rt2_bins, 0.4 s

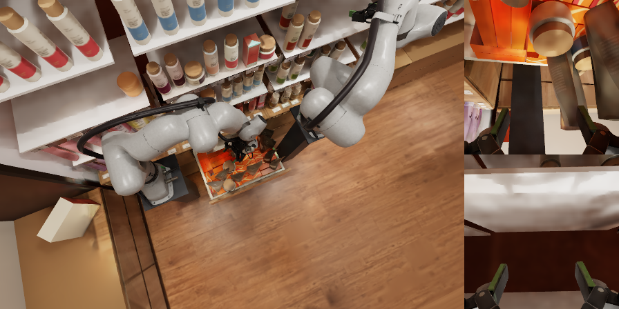R 246 -680 393, 85 0 -53, -1 100 -1, 91. L -19 55 -162, -20 68 -71, -97 -26 2, 90. Camera -318 148 1120, 23 -9 -97, -38 -92 -1

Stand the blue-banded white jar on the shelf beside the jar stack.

0 128 128 128 128 128 128 0 120 129 105 128 124 146 1
